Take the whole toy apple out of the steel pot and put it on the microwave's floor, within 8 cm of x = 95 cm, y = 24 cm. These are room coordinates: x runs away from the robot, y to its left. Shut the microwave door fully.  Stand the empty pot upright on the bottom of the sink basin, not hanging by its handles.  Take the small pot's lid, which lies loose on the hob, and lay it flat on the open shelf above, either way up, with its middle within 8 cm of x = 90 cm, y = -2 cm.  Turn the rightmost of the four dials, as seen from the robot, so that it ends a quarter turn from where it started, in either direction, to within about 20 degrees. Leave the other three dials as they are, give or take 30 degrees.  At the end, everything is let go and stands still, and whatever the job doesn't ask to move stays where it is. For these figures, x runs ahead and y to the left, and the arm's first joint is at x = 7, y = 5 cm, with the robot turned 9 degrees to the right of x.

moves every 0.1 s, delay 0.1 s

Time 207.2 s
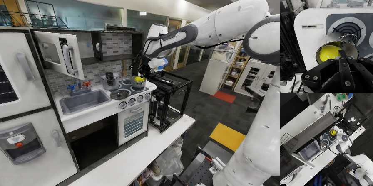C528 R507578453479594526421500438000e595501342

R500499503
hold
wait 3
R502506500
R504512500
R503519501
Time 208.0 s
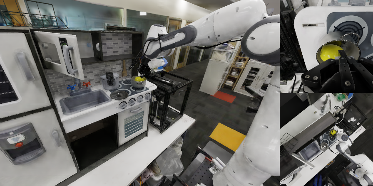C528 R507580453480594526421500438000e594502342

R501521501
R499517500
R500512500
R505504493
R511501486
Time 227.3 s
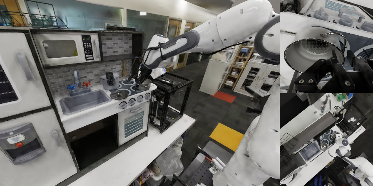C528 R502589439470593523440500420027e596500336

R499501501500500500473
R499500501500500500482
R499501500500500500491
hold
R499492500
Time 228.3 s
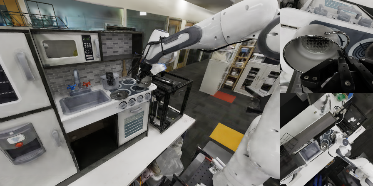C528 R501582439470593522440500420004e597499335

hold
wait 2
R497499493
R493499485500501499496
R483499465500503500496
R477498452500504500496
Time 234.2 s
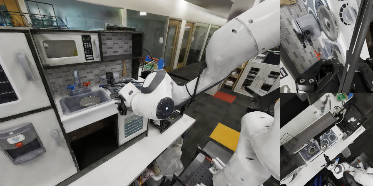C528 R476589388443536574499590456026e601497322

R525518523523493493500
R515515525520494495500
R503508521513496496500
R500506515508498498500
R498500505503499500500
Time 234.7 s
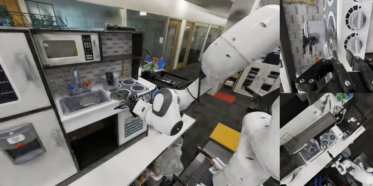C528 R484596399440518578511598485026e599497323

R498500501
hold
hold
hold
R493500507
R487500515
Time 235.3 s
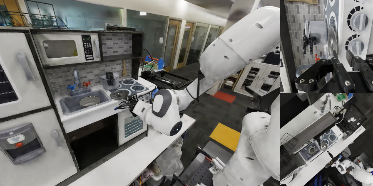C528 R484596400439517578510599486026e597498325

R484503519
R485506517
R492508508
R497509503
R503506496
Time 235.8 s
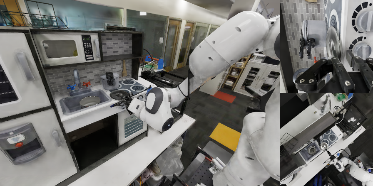C528 R478598407439517578511598486026e591499328

R506503492
R508503490
R509502490
R504498496503500502500
R500494500506500504500
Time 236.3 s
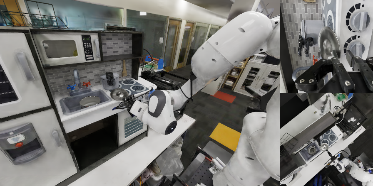C528 R481599404439516578510599487026e591499327

R498493502508500506500
R497493503509500507500
R497493502508500506500
R498496501505500505500
R499497500
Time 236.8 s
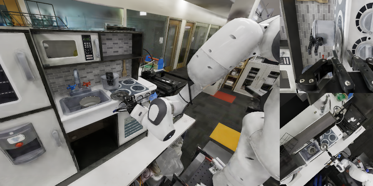C528 R480595405439499579499600500026e588500328

hold
hold
hold
R500500500500500499474
R500500500500500499474
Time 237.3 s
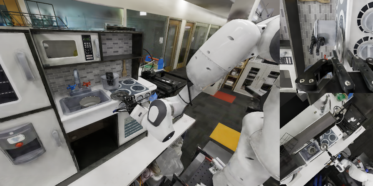C528 R480595405438499579499600501023e588500328

R500499500500500500477
R500499501500500500486
R500500501500500500494
R500501500500500500495
R503494500500500500495
R506486501
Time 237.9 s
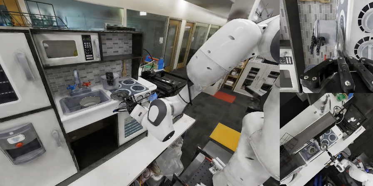C528 R480594405438498579499600501005e589500327

R507482501
R506483500
R502493500
R501498500
hold
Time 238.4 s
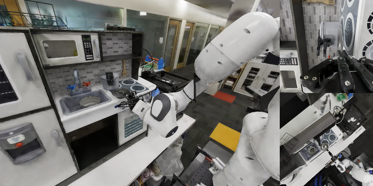C528 R482589405438499579499600501005e595498325

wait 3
R507494504
R514490508
R526477514
R531467517
R523450516500501500495
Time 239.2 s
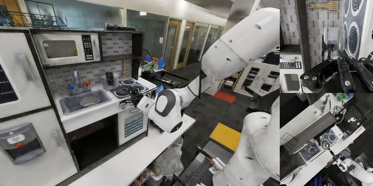C528 R491580411439498579498600501005e603497323

R511441514
R500435512500502500495
R502436515
R500440516499503499495
R497444517
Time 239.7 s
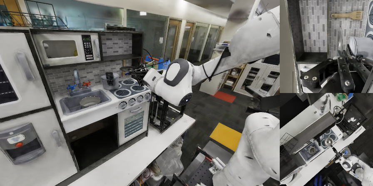C528 R494547418441497581498600502005e617496317

R488463527500502500495
R481478535
R471497545
R465500548
R468502546
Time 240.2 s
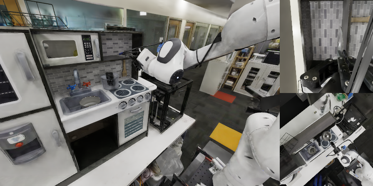C528 R484537437443497582498600503005e609496324

R471503541
R480506527
R487510519
R494512508
R496510504
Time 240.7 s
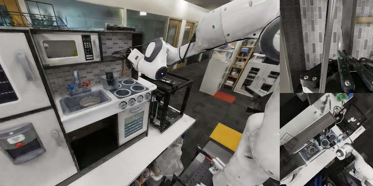C528 R475541451443497582499600502005e595499333

R498505500500500500523
R499502499500500500523
R499501499499500500521
R500501499499500500513
hold
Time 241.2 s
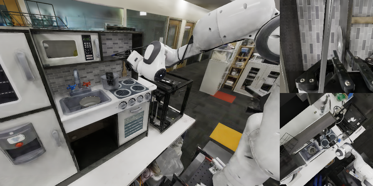C528 R475543451443498582499600502028e593500334

hold
hold
hold
R506500493
R512500486
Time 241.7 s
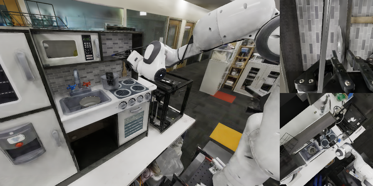C528 R475543450443498582499600502028e596499332

R526503472501501499500
R535506463503501497500
R542520463507504490500
R543531469511507483500
R542544476514509478500
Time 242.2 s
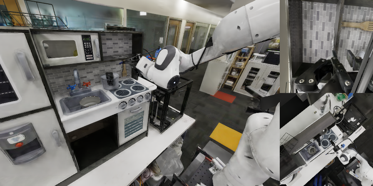C528 R492550435446499584514598510028e608496323

R541547476516509475500
R543547479517510474500
R542546480517509474500
R536547484518506473500
R533548489518504472500
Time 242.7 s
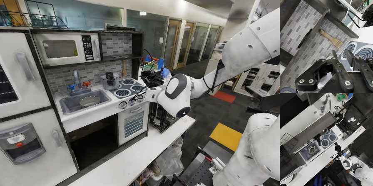C528 R514575424458496591562572532028e611496320

R526549498518501471500
R522550503517499470500
R518548509516496469500
R515547511516495469500
R509540514512495478500
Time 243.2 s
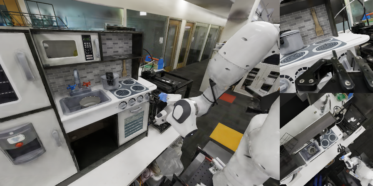C528 R526601426453493588587515548028e598498330

R504535515508497486500
R497522512504498493500
R496513509
R496504503
R499502502
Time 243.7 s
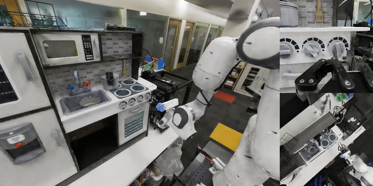C528 R526612431449493586586500551028e587503340

hold
hold
hold
hold
hold
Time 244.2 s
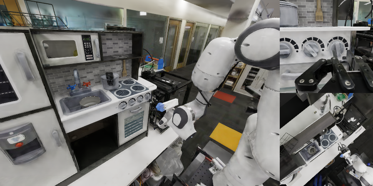C528 R526612431449493586586500551028e586504340

R497500503503500495500
R495500507506501490500
R491499513506501490500
R489499516505501491500
R491499515503500495500
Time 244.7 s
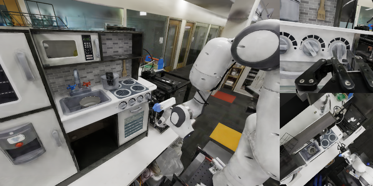C528 R523611436450493586586484549028e584504340

R493499511
R496500504500500500472
R499500501500500500472
R500499501500500500475
R500499501500500500484
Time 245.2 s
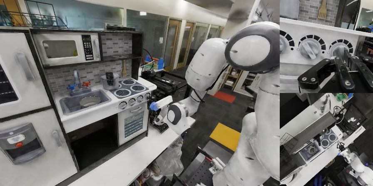C528 R522611439449493586585483549010e581506339

R499499500500500500490
R499499500500500500490
R499499500493499511490
R499499500487498522490
R499499500480497534490
R499499500475496543490
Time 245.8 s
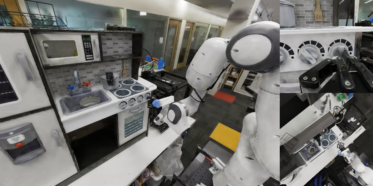C528 R522611439450494586584518551010e582505340

R499499500473496547490
R499499500472496549490
R498499500473496548491
R498499500474496547491
R498499500480497537491
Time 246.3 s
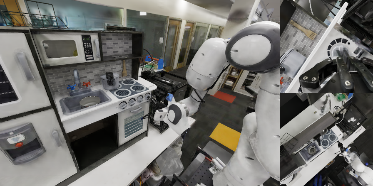C528 R522612438450494586531592524009e581505340

R498499500486497526491
R498499500493498513519
R498499500499499503519
R499499500500500500518
R500501500500500500510
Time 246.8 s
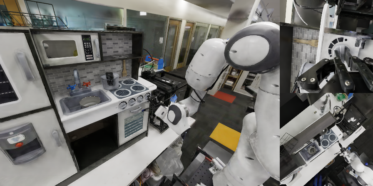C528 R521611438449493586509599513027e581506340

hold
hold
hold
hold
hold
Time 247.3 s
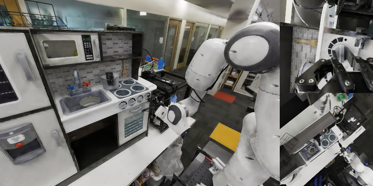C528 R521611438449493586509599513028e582505339

R506501491
R511501482
R519502468
R523501462
R518501470
R512499481
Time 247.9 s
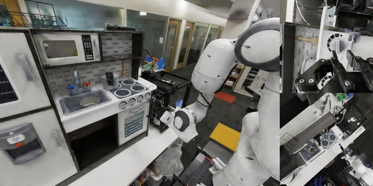C528 R529613425449493586508599513028e585503337

R503499494
R502500497
hold
hold
hold
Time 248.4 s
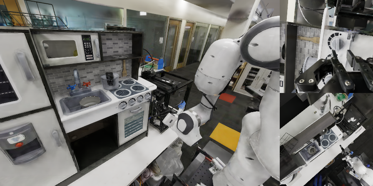C528 R530612423449493586508599513028e586503336

hold
hold
hold
hold
hold
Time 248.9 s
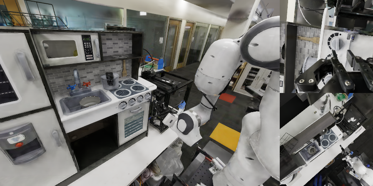C528 R530613423449493586509599513028e586503336

hold
hold
hold
hold
hold
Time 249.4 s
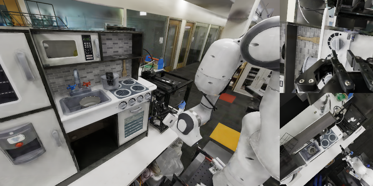C528 R530612423449493586509599513028e586502336

done
